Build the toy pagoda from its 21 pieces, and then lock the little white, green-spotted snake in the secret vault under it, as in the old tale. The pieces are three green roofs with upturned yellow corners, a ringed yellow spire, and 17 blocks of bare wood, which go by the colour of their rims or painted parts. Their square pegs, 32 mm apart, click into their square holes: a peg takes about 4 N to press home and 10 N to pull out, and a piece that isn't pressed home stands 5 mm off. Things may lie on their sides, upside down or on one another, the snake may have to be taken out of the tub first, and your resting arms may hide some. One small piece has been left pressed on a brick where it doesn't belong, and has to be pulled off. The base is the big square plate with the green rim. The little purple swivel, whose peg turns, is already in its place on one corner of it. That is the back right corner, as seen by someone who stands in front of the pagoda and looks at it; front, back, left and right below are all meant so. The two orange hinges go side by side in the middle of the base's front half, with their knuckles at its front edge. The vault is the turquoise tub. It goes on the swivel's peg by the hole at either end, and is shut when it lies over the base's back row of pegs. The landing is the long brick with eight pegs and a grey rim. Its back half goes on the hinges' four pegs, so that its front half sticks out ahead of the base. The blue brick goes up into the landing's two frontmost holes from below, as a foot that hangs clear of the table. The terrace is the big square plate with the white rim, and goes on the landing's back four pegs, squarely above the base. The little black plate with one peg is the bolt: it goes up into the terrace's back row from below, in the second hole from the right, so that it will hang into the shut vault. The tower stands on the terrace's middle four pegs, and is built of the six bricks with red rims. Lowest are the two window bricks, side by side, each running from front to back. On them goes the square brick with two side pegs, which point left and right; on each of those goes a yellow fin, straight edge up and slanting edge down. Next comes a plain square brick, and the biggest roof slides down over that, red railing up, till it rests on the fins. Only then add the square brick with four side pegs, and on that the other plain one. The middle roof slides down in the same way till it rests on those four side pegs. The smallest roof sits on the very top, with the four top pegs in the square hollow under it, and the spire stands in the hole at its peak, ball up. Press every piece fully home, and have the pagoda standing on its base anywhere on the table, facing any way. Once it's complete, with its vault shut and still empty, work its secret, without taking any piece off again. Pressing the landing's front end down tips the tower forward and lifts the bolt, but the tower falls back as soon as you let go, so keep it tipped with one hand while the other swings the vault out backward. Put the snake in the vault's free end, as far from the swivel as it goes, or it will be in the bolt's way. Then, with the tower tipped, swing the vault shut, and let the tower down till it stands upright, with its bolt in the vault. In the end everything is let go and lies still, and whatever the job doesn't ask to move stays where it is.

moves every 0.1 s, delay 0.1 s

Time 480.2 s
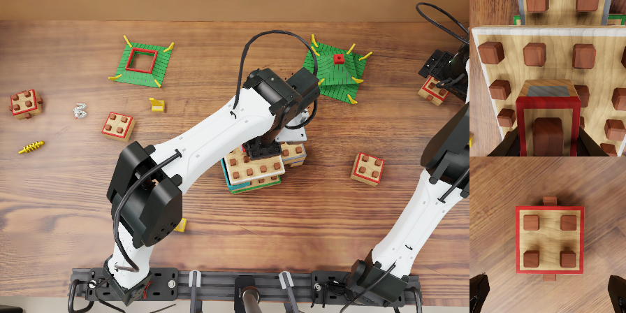C569 R635696372523592530578501437082 L510678322486598513526517405031

L500499503
L500499503
L500499503
L501499503
L500499504
L500499503
L500499503
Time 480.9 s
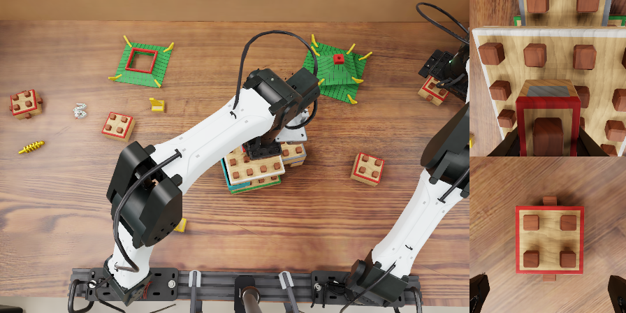C569 R635696372523592530578501437082 L510678322486598514526517405031

L500499502
L500499502
L500499503
L500499503
L500499503
L501499502
L500499502
L501499502
L500500502
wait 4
L500501502
L500502502
L500503502
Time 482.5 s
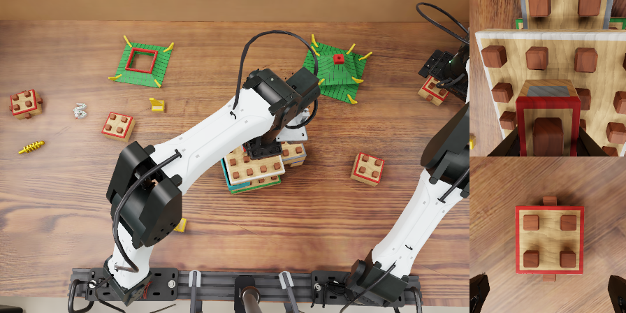C569 R635696372523592530578501437082 L510678322487598514526517405031

L499504503
L499503502
L499503502
L498503502
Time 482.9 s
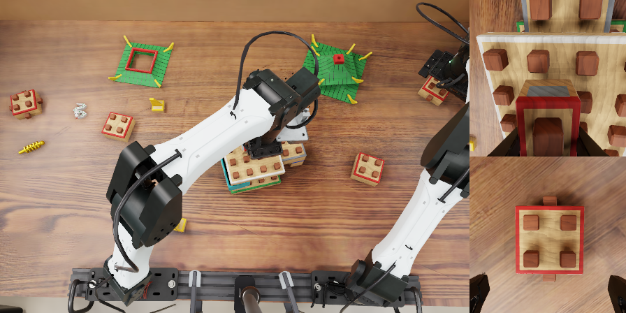C569 R635696372523592530578501437082 L511678323487598515525517405031

L498503502
L498503501
L498502502
L498502502
L499502502
L499502502
L499502502
L499502502
L499502502
L499502502
L499502502
L499502501
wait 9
L500502501
L500502501
L500503501
L500503500
L499503500
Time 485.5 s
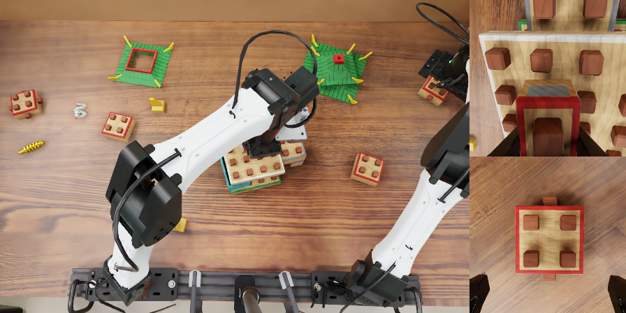C569 R635696372523592530578501437082 L510678323488598515526518405031

L499503499
L499503499
L499503499
L499503499
L499503499
L499503499
L499502499
hold
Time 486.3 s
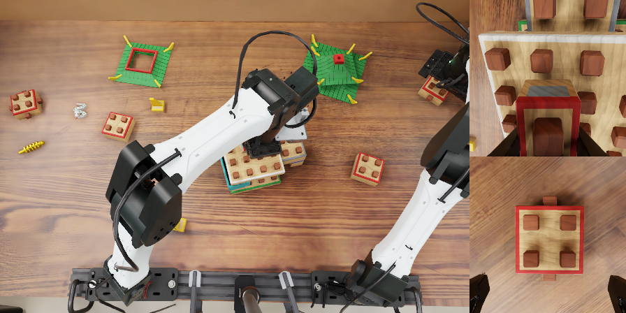C569 R635696372523592530578501437082 L510678323487598515526518405031

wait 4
L498502501
L497502502
L496501502
L496500503
L495501503
L495501503500499501490
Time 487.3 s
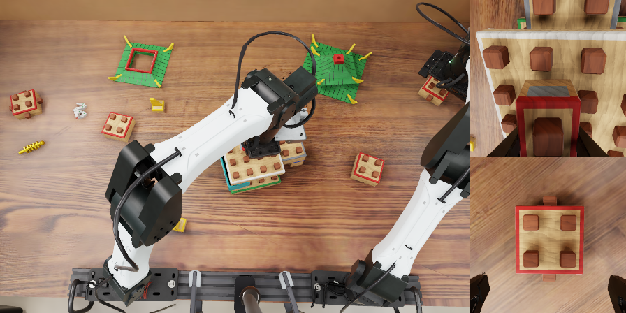C569 R635696372523592530578501437082 L510679323487598514525517405031

L494502504
L493502504
L493502504
L494502504
L493502504
L494502504
L493502504
L494502504
L493502504
L493502504
L494502504
L494502504
L493499506502498501490
L492496508503498501490
L492496507503498501490
L492496507503498501490
L493497505502498501490
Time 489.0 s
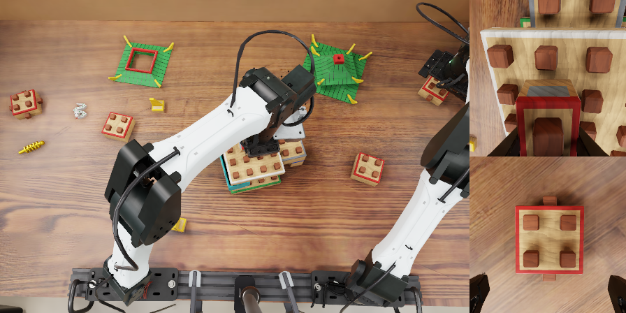C569 R635696372523592530578501437082 L509679324488598515526517405031

L493497505
L493497505
L493497505
L494497505
L493497505
L493497505
L493497505
L495500503499499498490
L496503500497500495490
L496504500495500493490
L495504500493500492490
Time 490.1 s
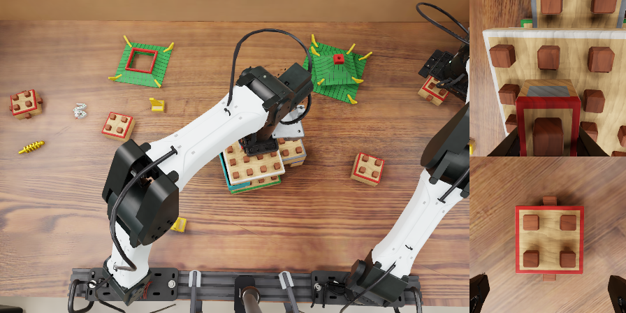C569 R635696372523592530578501437082 L509679324491599513526515405031

L495505499493500491490
L496506499493500491490
L495507499493500493490
L496507498493501494490
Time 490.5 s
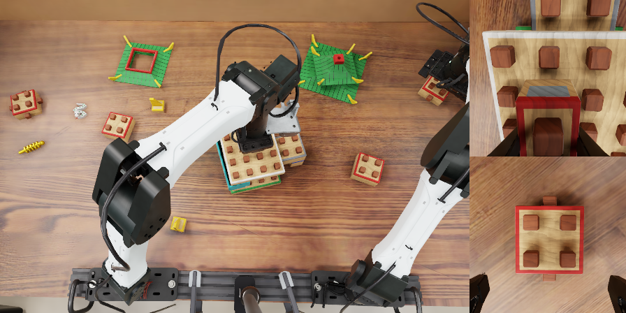C569 R635696372523592530578501437082 L509679325501600507528506404031

L496509497494501496490
L495510497495501497490
L495512496495501500490
L495514495495501502490
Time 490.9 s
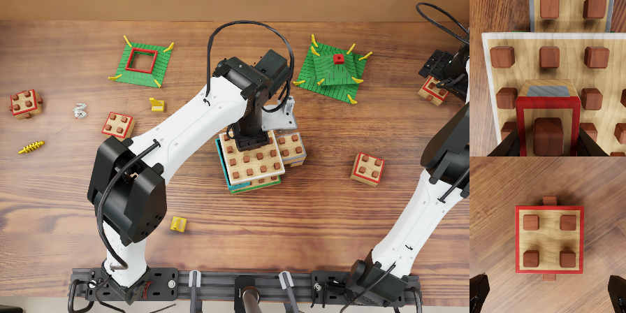C569 R635696372523592530578501437082 L509679325507600502528500404031

L493518494495500504490
L492523492493500505490
L490528491492500507490
L489532489491500508490
L487536488490500509490
L486538487489500509490
L486539487489500510490
L487539487489500510490
L486542487488500510490
L485544486488500511490
L484547485487500512490
L484548484487500512490
L484548484487500512490
L483548484487500512490
L483548484487500512490
L483548484486500512490
L483548484486500512490
L484548484487500512490
L484548485487500512490
L483548484486500512490
L483549484486500512490
L483550484486500512490
L482551483486500513490
L482553483485500513490
L482552483485500514490
L482551482485500514490
L482549483485500514490
L482548483485500514490
L482547484486500514490
L482547484486500514490
L482547484486500514490
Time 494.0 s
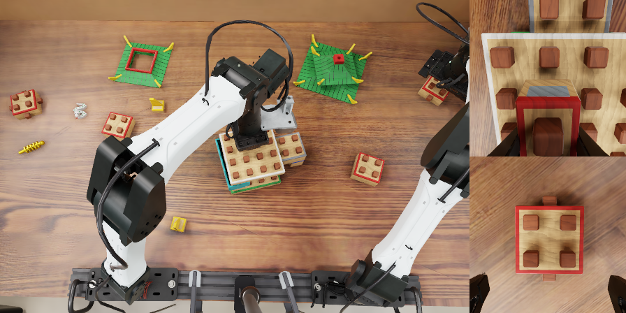C569 R635696372523592530578501437082 L509679325508600502528499404031

L482547484486500514490
L482547484486500514490
L482547484486500514490
L482547484486500514490
L482547484486500514490
L482548483486500514490
L482549483486500514490
L481550482485500515490
L481552482485500515490
L481551482485500515490
L481551482485500515490
L481551482485500515490
L481551482485500515490
L481551482485500515490
L481551482485500515490
L481551482485500515490
L481551482485500515490
L483543485487500513490
L486536487489500511490
L488528489491500509490
L490525492493500507490
L492519493494500506490
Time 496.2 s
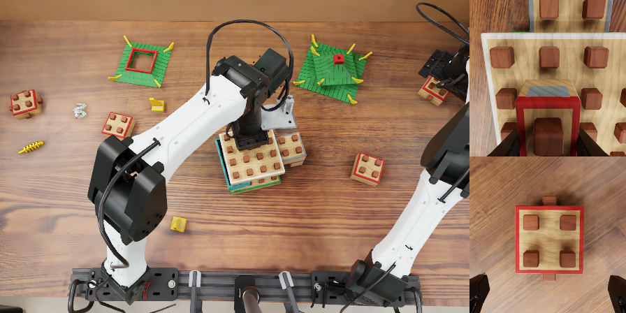C569 R635696372523592530578501437082 L509679325507600501528499404031

L494513495496500504490
L494513495496500504490
L494513494496500504490
L494513494496500504490
L494514494495500504490
L494514494495500504490
L494513495496500504490
L494513494496500504490
L494513494496500504490
L494514494495500504490
L494513494495500504490
L494511495496500504490
L494509496497500503490
L494507496497500503490
L494505496497500503490
L494505497497500503490
L494506497498500503490
L494506497498500503490
L494506496497500503490
L494506497497500503490
L494506497498500503490
L494506497498500503490
L494506496497500503490
L494506496497500503490
L494506497497500503490
L494506497498500503490
L493506496497500503490
L493506496497500503490
L493506496497500504490
L492506496497500504490
L492506496497500504490
L492506496497500504490
L492506496497500504490
L492506496497500504490
L492506496497500504490
L492506496497500504490
L492506496497500504490
L492506496497500504490
L492506496497500504490
L492506496497500504490
L494504497498500503490
L496502497498500502490
L497500498499500501490
L499498498
L499498498
L499498498
L499498499
L501498500
L500498500
